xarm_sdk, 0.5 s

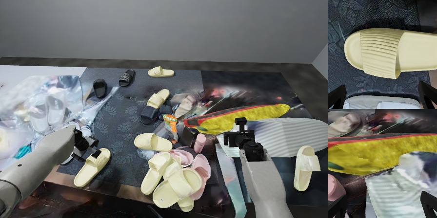R 605 -288 294, 80 -8 -59, 0 -99 13, 89. L 570 482 142, 4 -3 -100, -89 46 -5, 89. Base. Camera 159 59 989, 66 1 -75, 1 -100 -1
right.set_servo_cartesian([604.7, -288.1, 294.3, 167.8, -52.7, 9.6])
right.set_gripper_position(843)
left.set_servo_cartesian([570.5, 482.5, 141.9, -177.0, -0.3, -117.5])
left.set_gripper_position(838)
base.move(0.0, 0.0, 0.0)

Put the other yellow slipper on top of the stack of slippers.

right.set_servo_cartesian([604.7, -288.1, 294.2, 167.8, -52.7, 9.6])
left.set_servo_cartesian([577.1, 485.2, 78.6, -177.1, -0.4, -117.6])
left.set_gripper_position(850)
base.move(-0.2, 0.1, 0.0)
